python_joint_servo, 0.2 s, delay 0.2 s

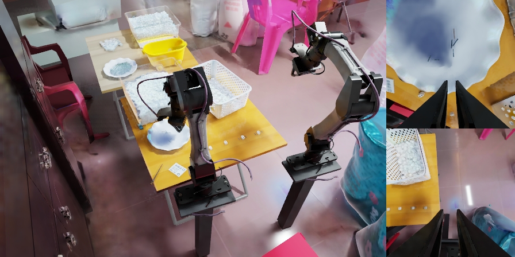R joints -12 68 72 -65 -7 -12, 274 -268 259, 48 2 -87, 3 -100 -1, 23. L joints 0 106 66 -50 1 -59, 320 226 50, 0 -2 -100, 85 -52 1, 14. Camera -559 448 991, 66 -21 -72, -31 -95 -1
right.servo_j([-0.204, 1.191, 1.255, -1.143, -0.118, -0.207])
right.gripper.move(0.023)
left.servo_j([-0.001, 1.852, 1.152, -0.867, 0.017, -1.023])
left.gripper.move(0.014)

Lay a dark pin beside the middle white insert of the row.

left.servo_j([0.069, 1.929, 1.240, -0.891, 0.000, -1.013])
left.gripper.move(0.013)
